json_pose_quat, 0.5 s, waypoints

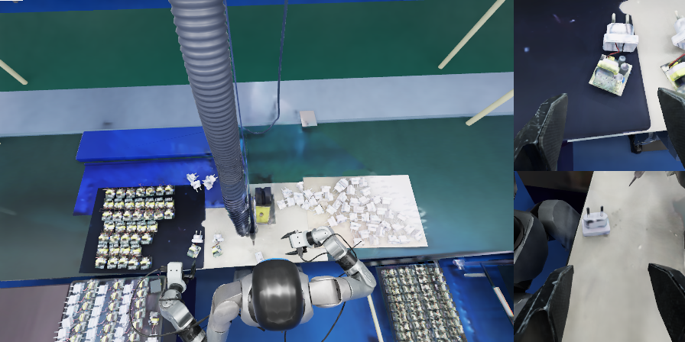R 150 -70 98, -14 79 -60, 99 17 -1, 54. L 109 328 81, 76 -8 -65, -7 -100 4, 64. Camera 67 52 1064, 39 -3 -92, -6 -100 0
{"right": {"position": [0.150, -0.070, 0.098], "rotation": [0.346, -0.577, -0.682, -0.287], "gripper": 0.054}, "left": {"position": [0.109, 0.328, 0.081], "rotation": [0.033, 0.907, -0.025, 0.420], "gripper": 0.064}}

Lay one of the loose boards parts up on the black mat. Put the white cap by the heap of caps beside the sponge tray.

{"right": {"position": [0.151, -0.070, 0.098], "gripper": 0.053}, "left": {"position": [0.073, 0.415, 0.068], "rotation": [-0.112, 0.874, 0.254, 0.399], "gripper": 0.065}}
